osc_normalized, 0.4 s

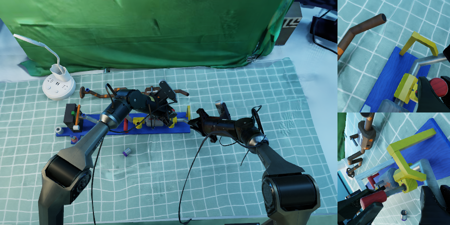R 387 -142 88, 38 65 -66, -53 -43 -73, 14. L 418 -63 129, 16 -60 -78, -88 -44 16, 18. Camera 48 -27 902, 43 -3 -90, -3 -100 2

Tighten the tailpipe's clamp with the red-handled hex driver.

[0.000, 0.000, 0.000, 0.000, -0.002, 0.003, 1.00, 0.006, 0.006, 0.038, 0.003, 0.003, -0.016, 0.95]
